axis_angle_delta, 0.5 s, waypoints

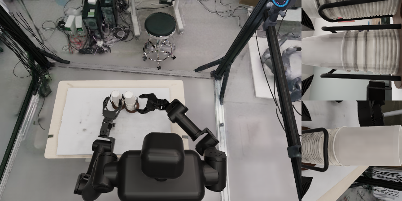R 475 130 101, 21 88 -42, 97 -23 0, 90. L 486 274 177, 97 -21 13, 21 98 0, 74. Camera -21 49 1342, 39 -1 -92, -1 -100 1

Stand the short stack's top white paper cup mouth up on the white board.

right position: 0.4 1.7 -1.1; rotation: -0.85 -0.52 0.06 0.4; gripper: 7.7
left position: 2.5 -0.7 -0.1; rotation: -0.17 0.89 -0.42 0.5; gripper: 7.0
